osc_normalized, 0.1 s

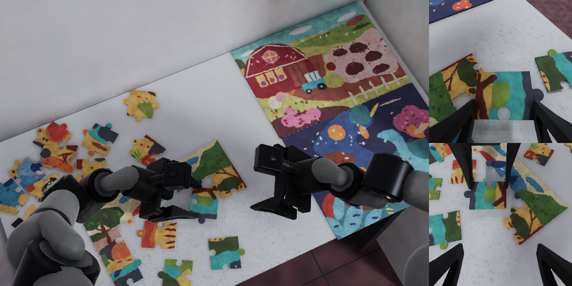R 367 -76 92, 27 68 -68, 92 -38 -2, 72. L 393 40 43, -31 -76 -58, -92 38 0, 56. Camera 46 102 1095, 39 -12 -91, -28 -96 0

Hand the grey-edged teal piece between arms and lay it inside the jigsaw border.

[-0.006, -0.025, 0.002, 0.004, -0.001, 0.003, -0.62, -0.009, 0.011, -0.019, 0.003, 0.002, 0.002, -0.14]
